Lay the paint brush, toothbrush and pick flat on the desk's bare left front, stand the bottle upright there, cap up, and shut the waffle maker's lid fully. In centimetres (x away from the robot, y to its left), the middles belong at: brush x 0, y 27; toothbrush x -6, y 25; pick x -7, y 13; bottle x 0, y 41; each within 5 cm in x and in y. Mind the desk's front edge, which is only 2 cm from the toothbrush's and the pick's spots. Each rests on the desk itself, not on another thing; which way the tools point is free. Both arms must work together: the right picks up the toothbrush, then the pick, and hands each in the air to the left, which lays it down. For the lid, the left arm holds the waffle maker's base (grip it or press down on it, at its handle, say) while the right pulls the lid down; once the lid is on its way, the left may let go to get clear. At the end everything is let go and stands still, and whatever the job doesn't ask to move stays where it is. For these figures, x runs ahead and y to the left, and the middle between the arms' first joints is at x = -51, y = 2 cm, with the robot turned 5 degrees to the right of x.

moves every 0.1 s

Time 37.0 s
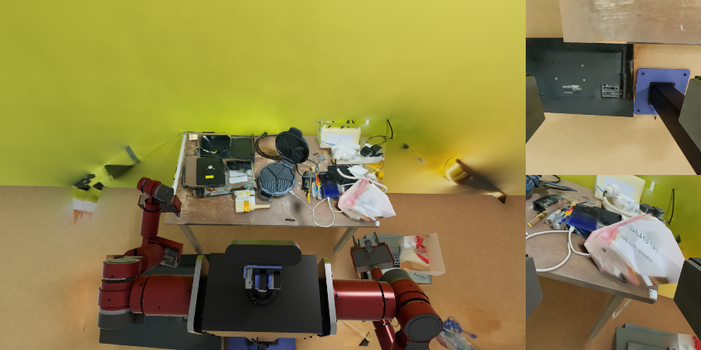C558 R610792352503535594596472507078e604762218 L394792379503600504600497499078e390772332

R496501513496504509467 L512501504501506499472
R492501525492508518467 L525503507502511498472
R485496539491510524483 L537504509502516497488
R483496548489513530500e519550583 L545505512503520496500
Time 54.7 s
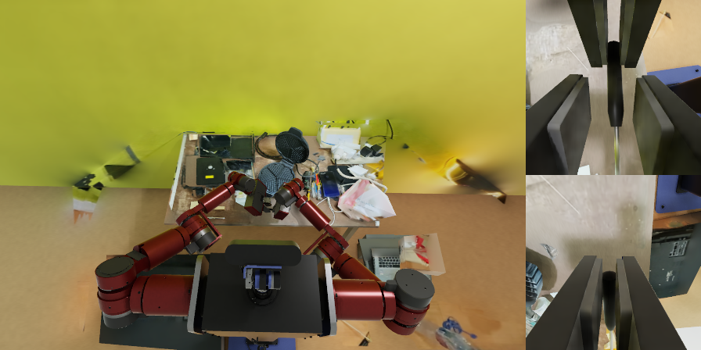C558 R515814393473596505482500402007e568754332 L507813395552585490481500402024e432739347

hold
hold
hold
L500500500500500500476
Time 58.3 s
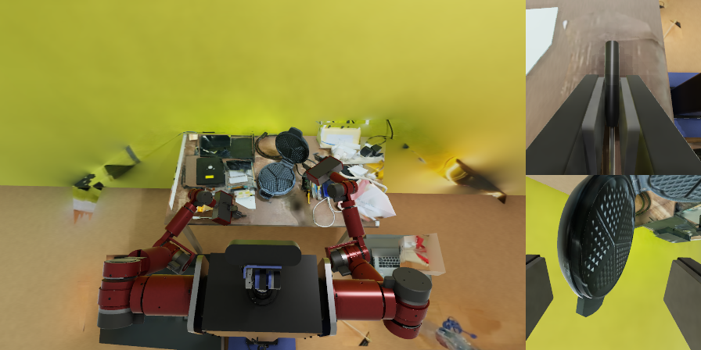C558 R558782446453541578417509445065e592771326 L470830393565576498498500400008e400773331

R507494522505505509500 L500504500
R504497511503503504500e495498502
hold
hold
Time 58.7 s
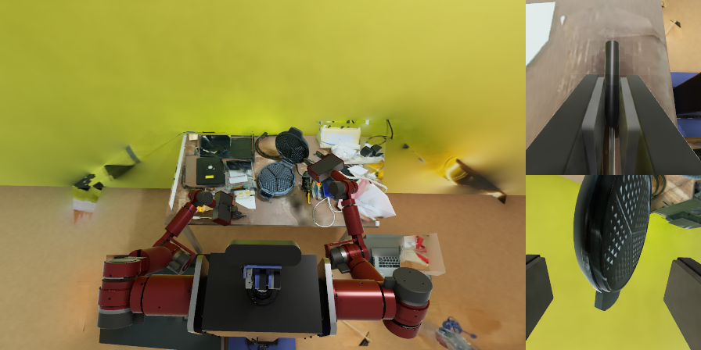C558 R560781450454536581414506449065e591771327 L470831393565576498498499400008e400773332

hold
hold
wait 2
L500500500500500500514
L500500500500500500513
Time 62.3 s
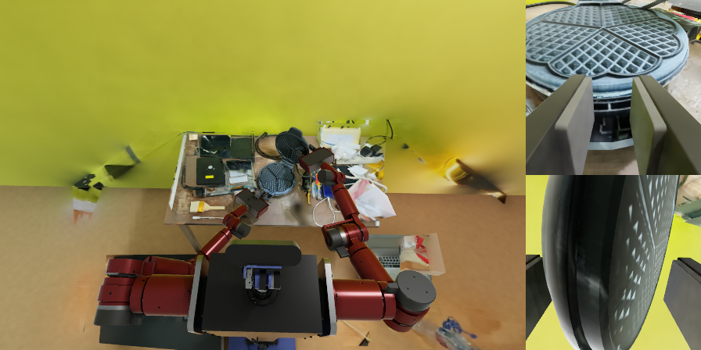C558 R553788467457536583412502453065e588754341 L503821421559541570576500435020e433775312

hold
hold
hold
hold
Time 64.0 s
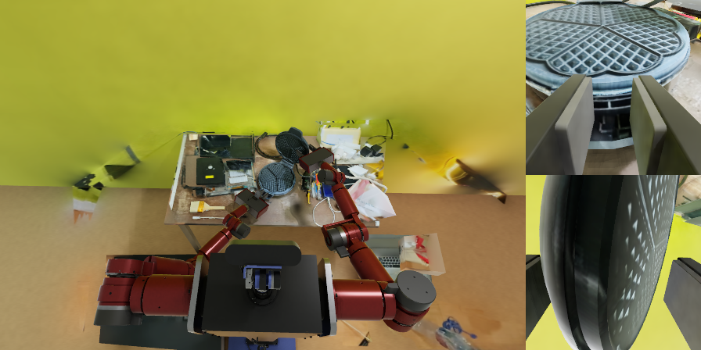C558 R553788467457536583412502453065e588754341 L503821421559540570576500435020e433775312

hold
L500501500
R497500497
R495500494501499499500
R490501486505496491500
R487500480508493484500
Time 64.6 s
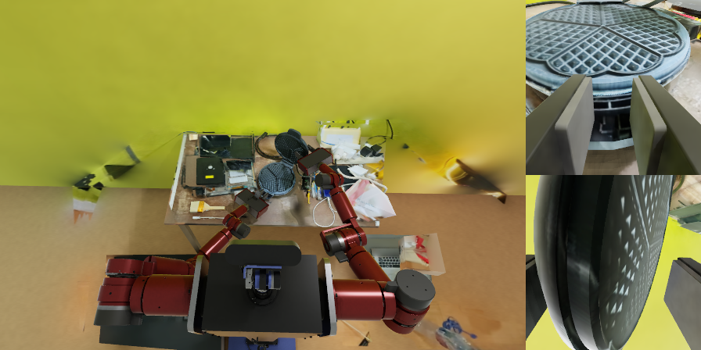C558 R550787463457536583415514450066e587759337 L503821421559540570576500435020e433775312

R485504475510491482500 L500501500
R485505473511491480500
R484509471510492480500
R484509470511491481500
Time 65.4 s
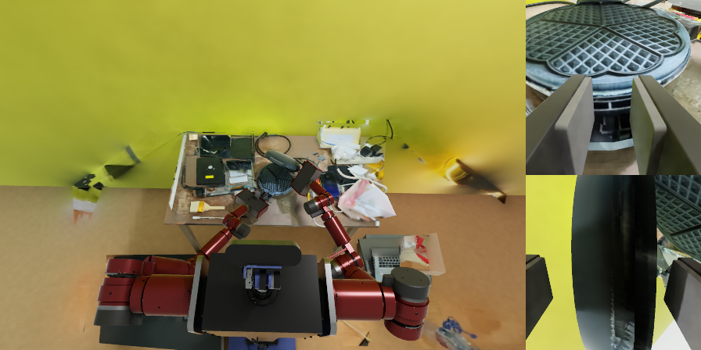C558 R538793443456536583450567445066e585775319 L503821421559540570576500435020e433775312

R497506493502498496500
R499502498
hold
hold
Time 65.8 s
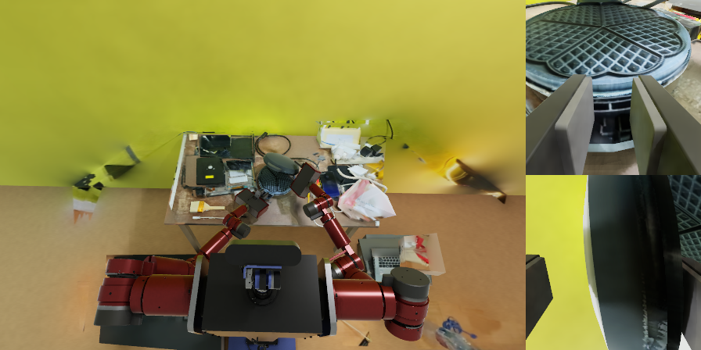C558 R538794441456536582452568445066e586776317 L503821422559540570576500435020e432775312

R498501497504496492512 L499495497499500500526
R496502493508492483512 L497490496499500500526
R491512489509490478500 L489486496499505507511
R486522486509488475500 L481485495498510515500
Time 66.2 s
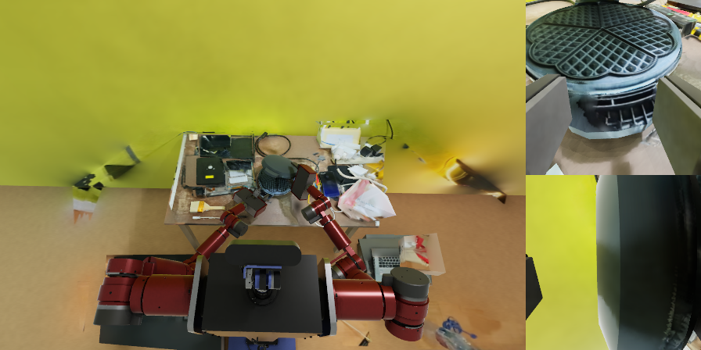C558 R534797438456539581480584449078e588776317 L500817419559547565572504431047e427777314

R487527488507489477500 L474490499498515522500
R489528491506490479500 L471496503496519527500e454485552
R492523491506492483500 L469496507496520528500e464472557
R496517491506493486500 L468495509497520529500
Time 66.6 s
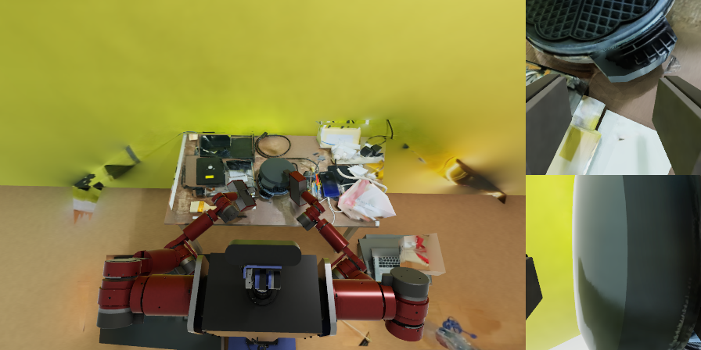C558 R530807434457544579513589457078e589777316 L488817419551574544543523413046e413771332

R501510488503496492500 L473494508498517526500
R506504487 L476494507498515523500
R511501481 L482496505497512517500
R515498475 L488496505498508512500
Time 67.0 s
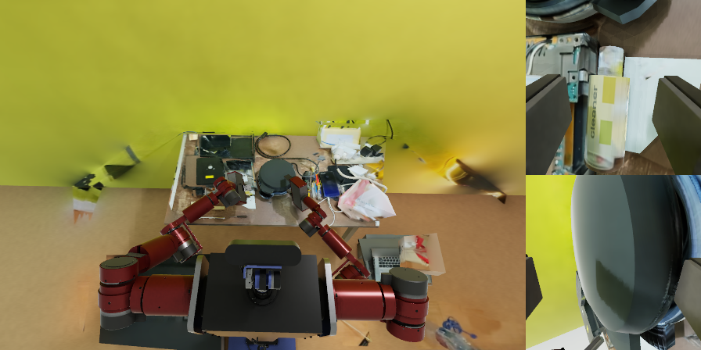C558 R533808427457545579518589459078e592780310 L479816421533589532516528405046e413758345

R516493473 L494497503500504506500
R516488473 L500497502
R513489479
R510492484e504506485
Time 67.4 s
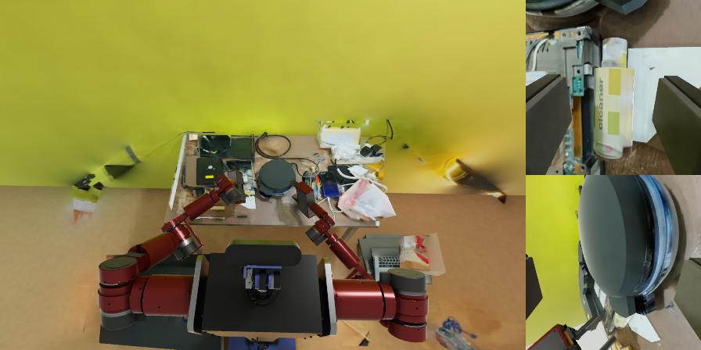C558 R539803417457545579519589459078e598784302 L478815421530590531513529405046e414755346

R505497492e499503491
R500500498
hold
hold
L498514505
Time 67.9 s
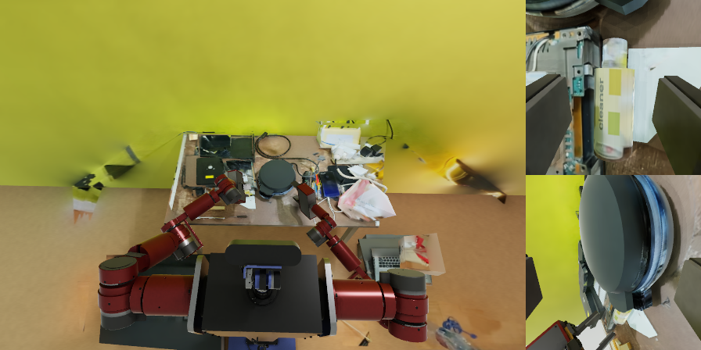C558 R539803416457545578519589459078e598785300 L478817422531590532512529405046e414755346

L497528509502499500500
L498526505
L499521499
L500512498499500500500
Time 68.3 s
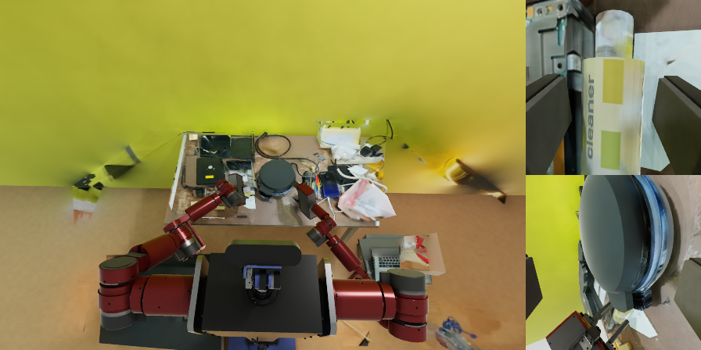C558 R539803416457545578518589459078e598785300 L477826424530589534513531406047e416756346

L500506498498500500500
L501501496496500500500
L502499493495500499500
L502501496496500499500
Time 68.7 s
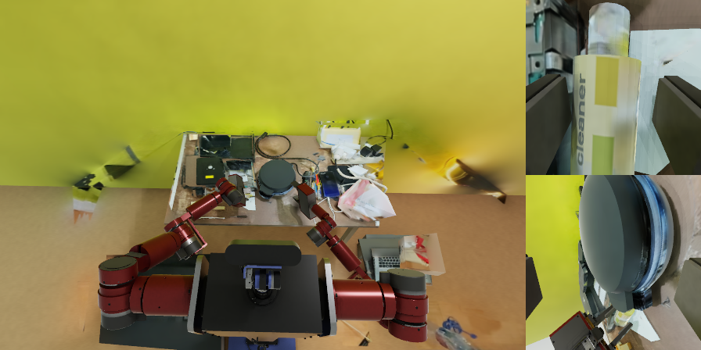C558 R539803416457545578518589459078e598785300 L477828421531591528513525404047e418753347

L500505499495500499500
L500506501496500499500
L501505502498500500500
L501503500
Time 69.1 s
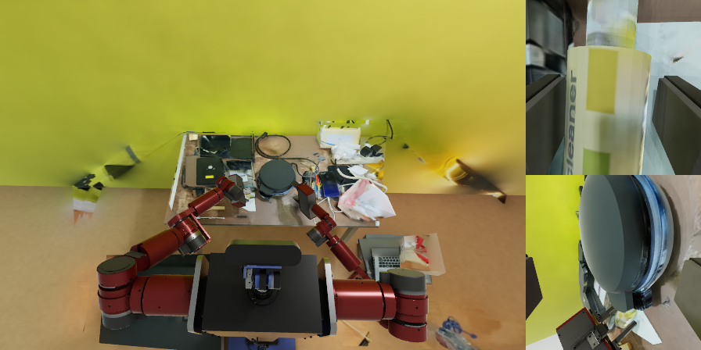C558 R539803416457545578518589459078e598785300 L477830422531592523513520403047e422747349

hold
hold
hold
hold
L499500500500500500460
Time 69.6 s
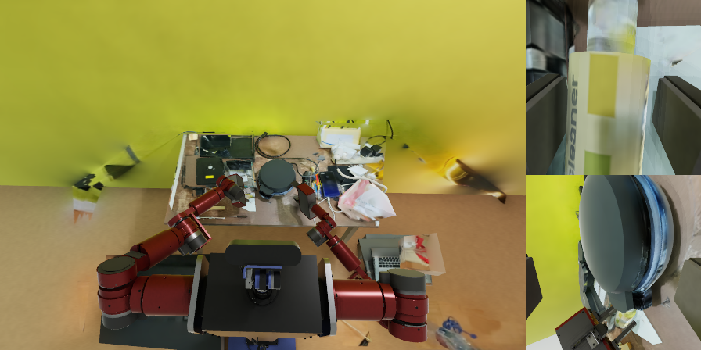C558 R539803416457545578518589459078e598785300 L478830422532592523513520403043e422746349

L499500500500500500460
L500500500500500500461
L500500500500500500462
L500500500500500500462
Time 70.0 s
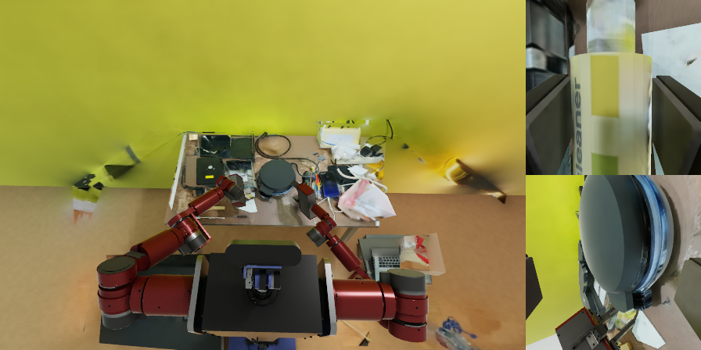C558 R539803416457545578518589459078e598785300 L478830422532592523513520403039e421747349

L500490500
L500481500
L498472501501499499490
L496463500502499498490
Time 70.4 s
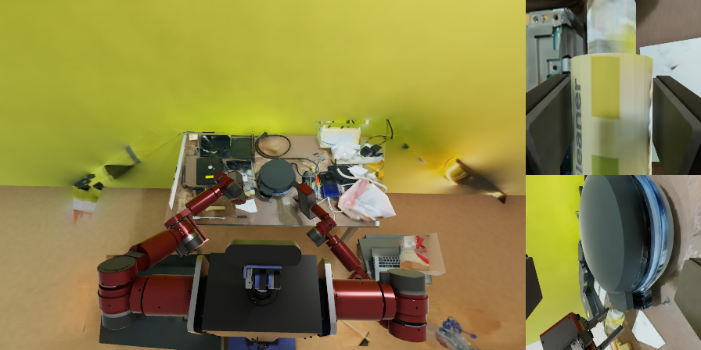C558 R539803416457545578518589459078e598785300 L477820421532592524514520403038e416751348

L490474501505497495490
L485488501507494493490
L478495498508493492490
L476495498509492490490
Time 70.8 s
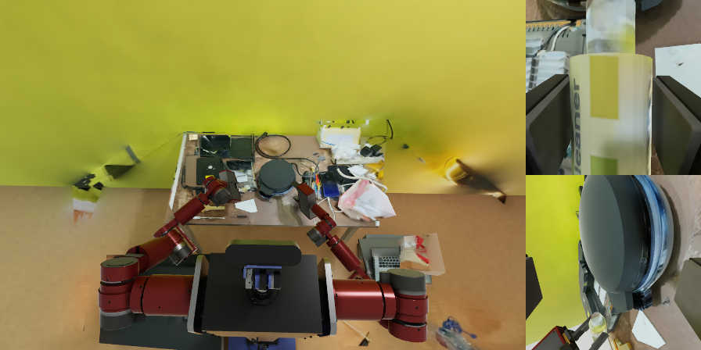C558 R539803416457545578518589459078e598785300 L471812422540584537526529408038e403764340

L469495497511490488490
L464496495514488486490
L460497492515486484490
L457497490516486483490
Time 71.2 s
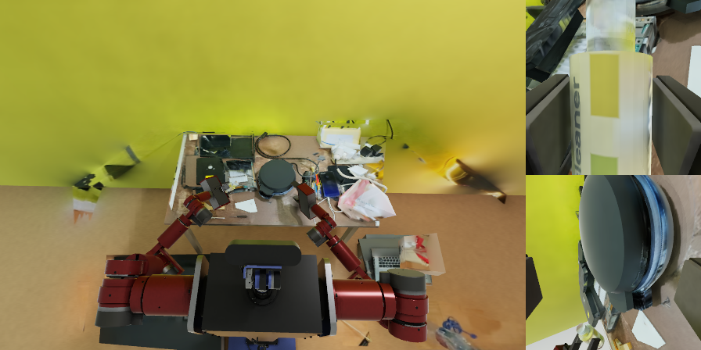C558 R539803416457545578518589459078e598785300 L456807422548560563551539423038e390780320

L457498489515486483490
L458500487513486484490
L462500486513488485490
L464501487512489486490
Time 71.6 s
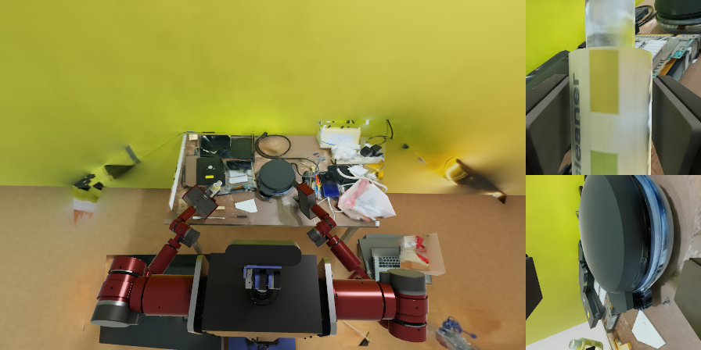C558 R539803416457545578518589459078e598785300 L440804419547534582572539442039e386789297

L465501486511489487490
L466500485511489488490
L466500485512489488490
L467501485511490488490
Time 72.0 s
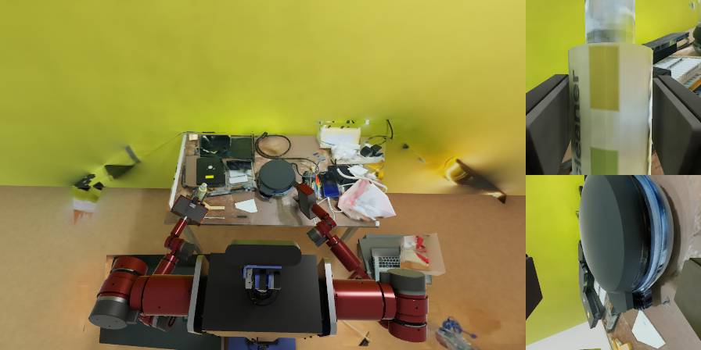C558 R539803416457545578518589459078e598785300 L423802413535506594589530465039e389790280

L466502483510490488490
L466502482511490488490
L466503481511490488490
L466502480511490488490
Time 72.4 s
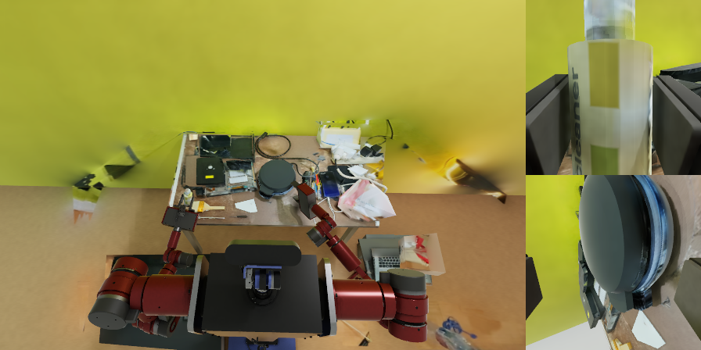C558 R539803416457545578518589459078e598785300 L407802405519482597597516484039e390790274

L465503479511490488490
L465505478511490488490
L474513484508493491490
L483520490505496495490
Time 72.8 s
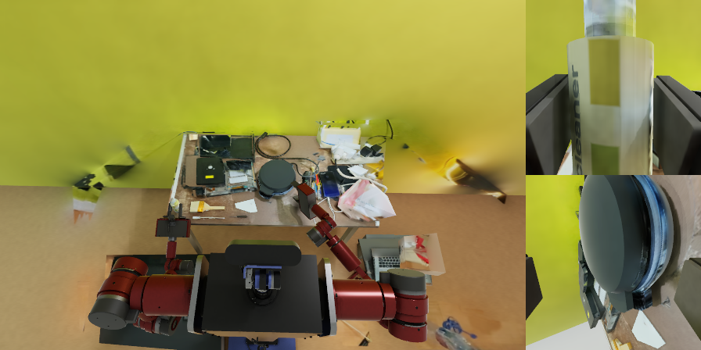C558 R539803416457545578518589459078e598785300 L394806397502467594600501498039e391790275

L492518496502498498490
L499516501
L500508501
hold
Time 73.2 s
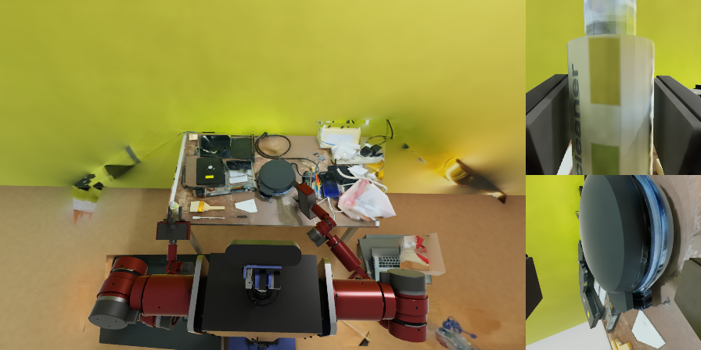C558 R539803416457545578518589459078e598785300 L393811397501466594600500499039e391790280

hold
hold
L500506501
L500513502
L500518503
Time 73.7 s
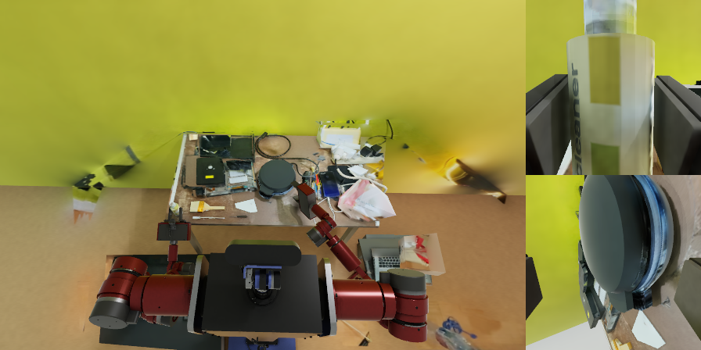C558 R539803416457545578518589459078e598785300 L393815397501466594600500499039e391790283

L500520504
L501512504
L501504502
L500502500
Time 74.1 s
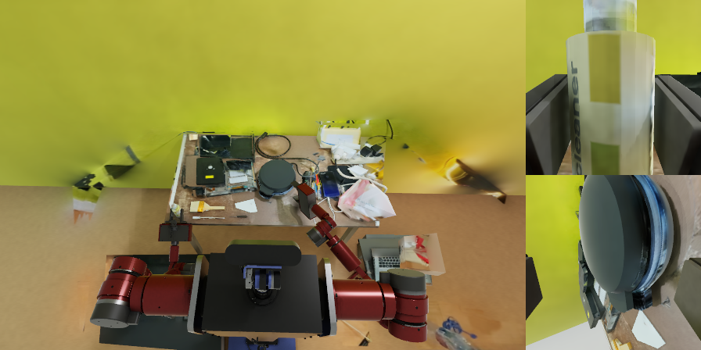C558 R539803416457545578518589459078e598785300 L393819398501466594600500499039e391790290

hold
hold
hold
hold
L500500500499500500530
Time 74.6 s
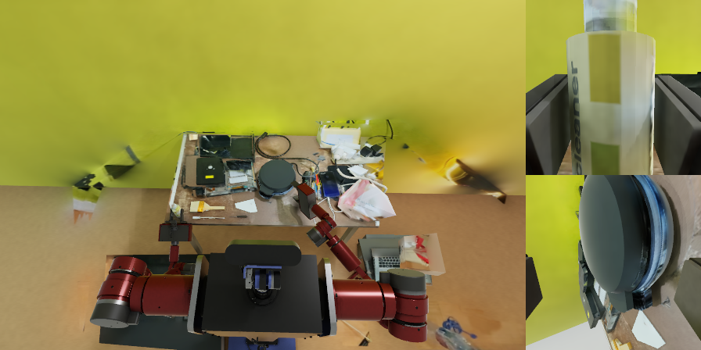C558 R539803416457545578518589459078e598785300 L393820398501466594600500499039e391790290

L500500500499500500530
L500500499500500500522
hold
hold
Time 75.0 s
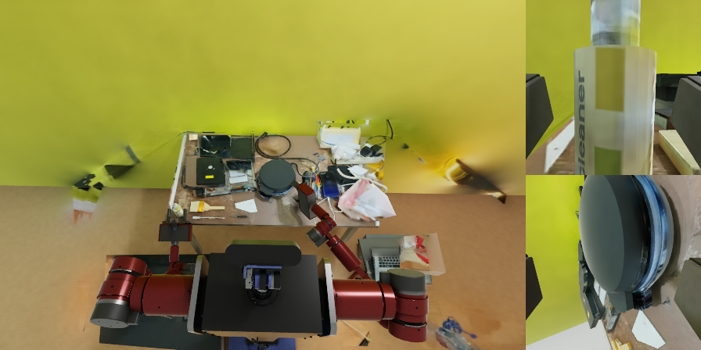C558 R539803416457545578518589459078e598785300 L393819398501467594600500499068e391790289

hold
hold
L500500493
L500500486
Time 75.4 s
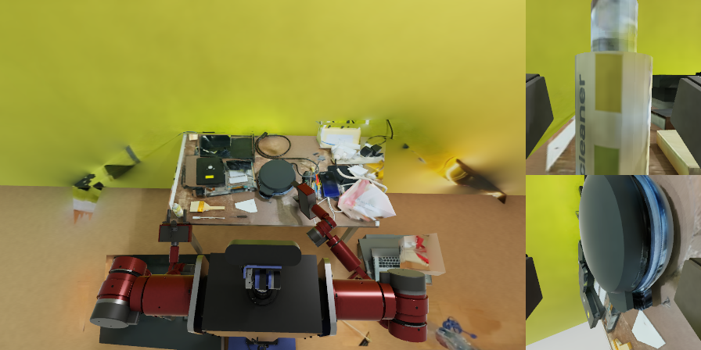C558 R539803416457545578518589459078e598785300 L393819396501466594600500499068e391790286

L500500477
L500498471
L500492467
L501485465
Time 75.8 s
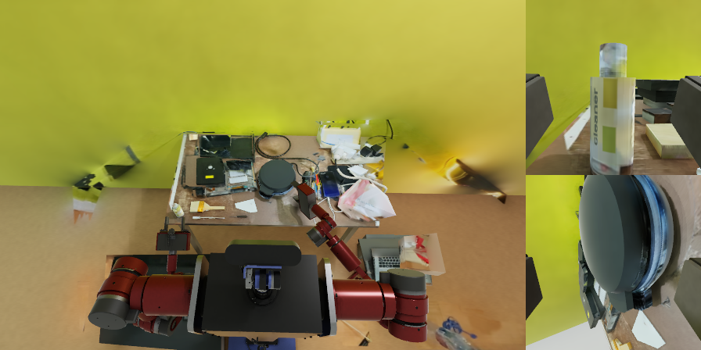C558 R539803416457545578518589459078e598785300 L393817386501466594600500499068e390790275

L500486471
L499489479
L500494489
L500499497
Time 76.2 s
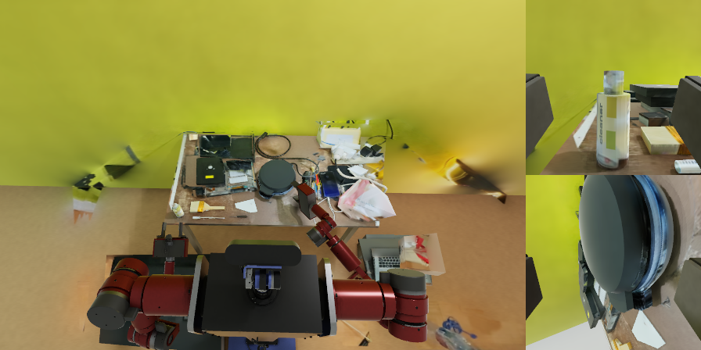C558 R539803416457545578518589459078e598785300 L393812377501467594600500499068e390787262

hold
hold
L510496502496503502460
L519492505492507503460
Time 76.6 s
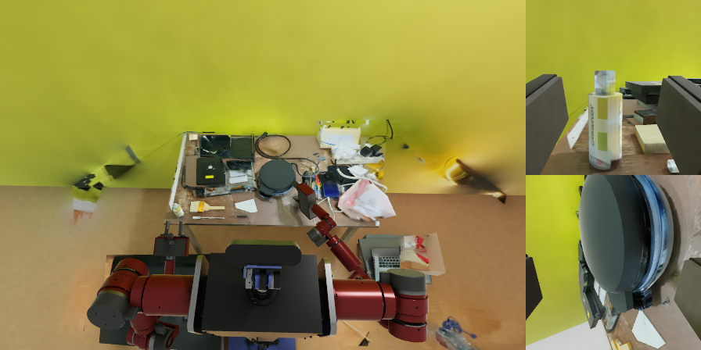C558 R539803416457545578518589459078e598785300 L396811378505471596600502495041e390786259

L524489504490509504469
L528487505489510505487
L529486505488510505495
L530487506488510505500
